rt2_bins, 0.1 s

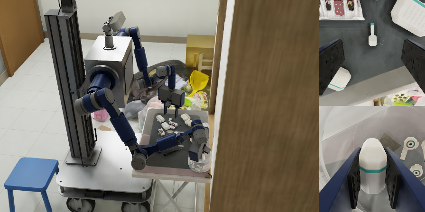R 483 -210 51, 12 34 -93, -33 -87 -36, 20. L 302 156 45, 0 0 -100, -90 43 0, 66. Camera 409 -1560 1279, -8 82 -56, 99 10 0

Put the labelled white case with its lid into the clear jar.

0 128 128 128 128 128 128 255 128 128 126 136 125 129 175
